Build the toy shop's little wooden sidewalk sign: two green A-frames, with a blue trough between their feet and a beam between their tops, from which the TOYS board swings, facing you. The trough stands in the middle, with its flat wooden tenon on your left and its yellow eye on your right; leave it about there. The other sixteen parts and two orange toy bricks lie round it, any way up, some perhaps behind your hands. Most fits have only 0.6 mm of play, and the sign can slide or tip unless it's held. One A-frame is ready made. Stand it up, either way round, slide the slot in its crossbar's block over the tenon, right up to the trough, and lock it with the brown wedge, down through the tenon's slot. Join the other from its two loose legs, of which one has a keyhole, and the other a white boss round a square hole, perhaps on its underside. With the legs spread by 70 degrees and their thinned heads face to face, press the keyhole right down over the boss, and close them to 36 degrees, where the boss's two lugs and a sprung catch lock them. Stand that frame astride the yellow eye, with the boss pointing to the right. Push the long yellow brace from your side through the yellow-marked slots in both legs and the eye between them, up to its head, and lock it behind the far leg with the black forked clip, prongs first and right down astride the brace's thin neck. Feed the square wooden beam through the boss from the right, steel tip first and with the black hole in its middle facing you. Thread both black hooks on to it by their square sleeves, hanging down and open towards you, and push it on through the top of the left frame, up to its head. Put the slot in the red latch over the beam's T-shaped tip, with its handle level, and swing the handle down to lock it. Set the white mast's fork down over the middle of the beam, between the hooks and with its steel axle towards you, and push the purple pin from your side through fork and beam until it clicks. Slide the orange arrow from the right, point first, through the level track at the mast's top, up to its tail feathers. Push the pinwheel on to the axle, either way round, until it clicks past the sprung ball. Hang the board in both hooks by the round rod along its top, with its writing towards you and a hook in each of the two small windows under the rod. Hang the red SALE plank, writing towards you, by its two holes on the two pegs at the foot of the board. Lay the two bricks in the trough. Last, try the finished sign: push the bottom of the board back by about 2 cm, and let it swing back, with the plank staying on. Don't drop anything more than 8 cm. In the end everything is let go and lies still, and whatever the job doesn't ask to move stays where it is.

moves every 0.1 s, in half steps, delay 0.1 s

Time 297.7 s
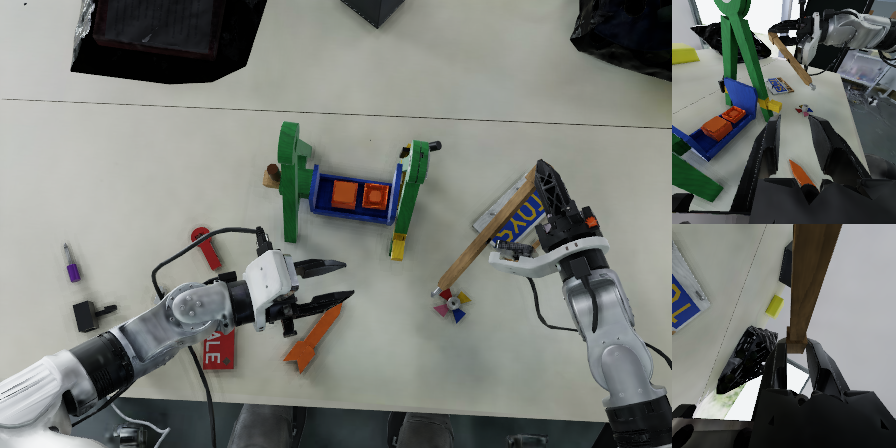C577 R557675303481518597454411508018e578663213 L506686271594522527531485406028e429657234

R502480502508502499490 L595472502482452481500e560576517
R498484500 L577468503485454485500e564570515
R498486500 L545470506491466493500
R498486500 L528476502497480494500
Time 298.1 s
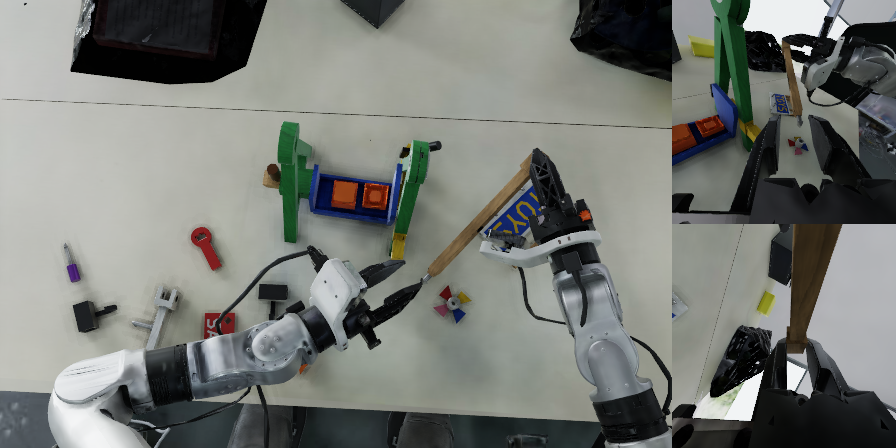C577 R556673305483514598456411505018e576665214 L523682272584517552554469422028e438669238

R498488500 L510486499502490498500
R500490502 L509488493
R502492502 L505490492
R502496500 L507490489
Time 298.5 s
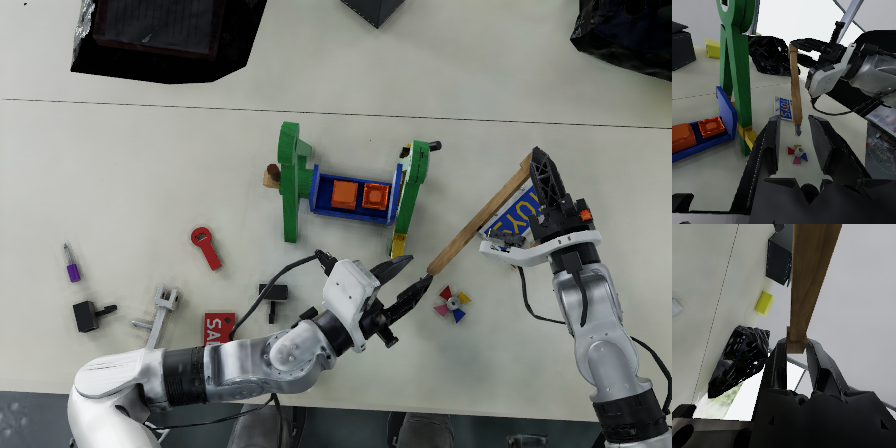C577 R555672305482512598456410503018e576665214 L524681274579517558560468427028e442671239

L507488489
L507490489
L505492492
L504496496
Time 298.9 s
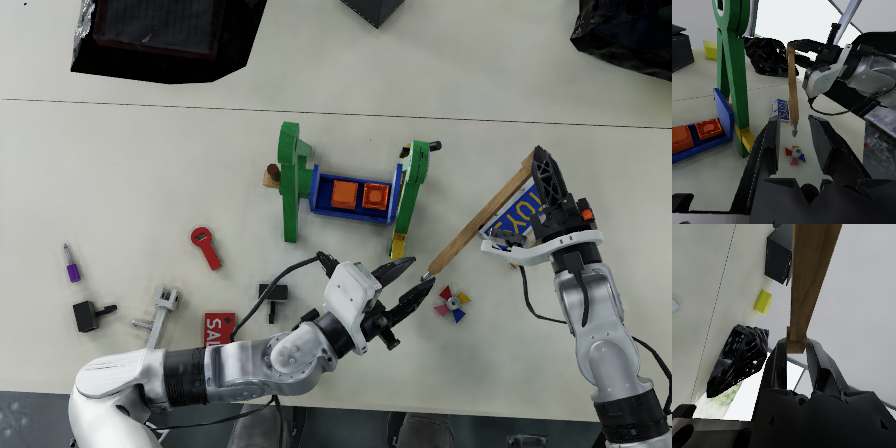C577 R556671305482512598456410503018e576665214 L525680273580516558559468426028e442672239

L502498496
hold
hold
hold
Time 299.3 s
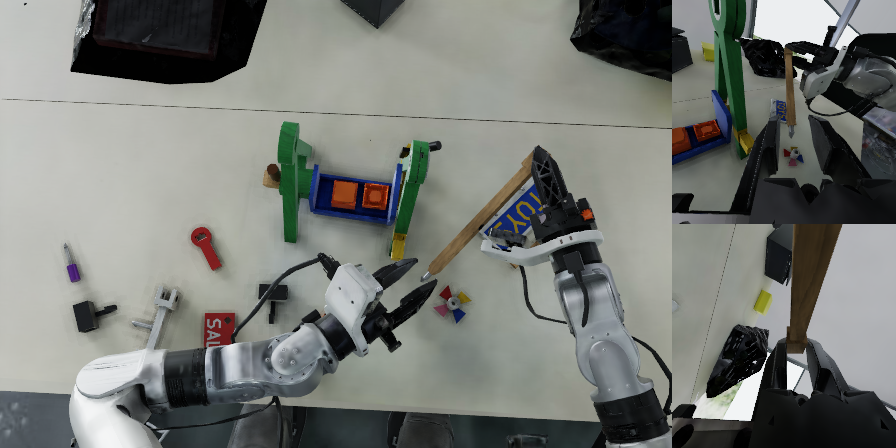C577 R556671305482512598456410503018e576665214 L525679272581515557559468426028e442672239

hold
L511508509498500502500
L522512518498500504500
L528514526
L524512524
